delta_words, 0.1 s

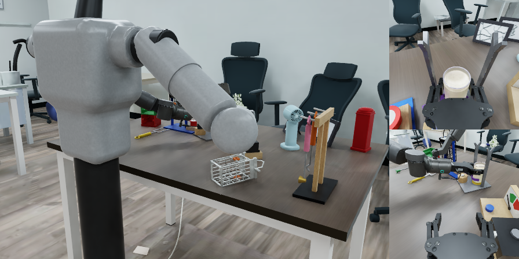R 61 300 1173, -22 30 93, 98 3 22, 72. L 100 338 1462, 85 25 46, 47 0 -88, 50. Camera 417, 0 26 97, 100 0 0

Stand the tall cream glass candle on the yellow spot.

R right 0 close 1 L left 1 down 8 near 1 tipaway 0 close 43
